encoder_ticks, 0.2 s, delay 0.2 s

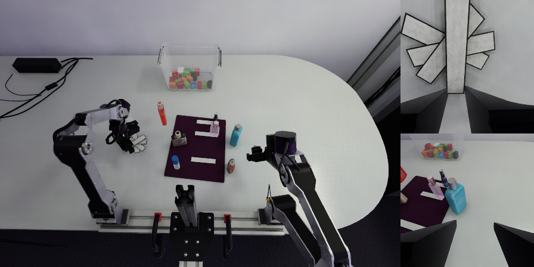R joints 9 36 28 -36 0 0, 225 -256 169, 70 11 -71, 16 -99 0, 50. L joints 0 110 62 -49 -8 48, 291 313 26, -11 14 -98, -76 -65 -1, 22. Camera -135 -35 884, 50 1 -86, 0 -100 -1
2150,2461,2366,1639,2045,2044,50,2044,3300,2758,1492,1954,2595,22

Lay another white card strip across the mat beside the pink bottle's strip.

2150,2461,2366,1639,2045,2044,50,2044,3286,2773,1473,1954,2593,0
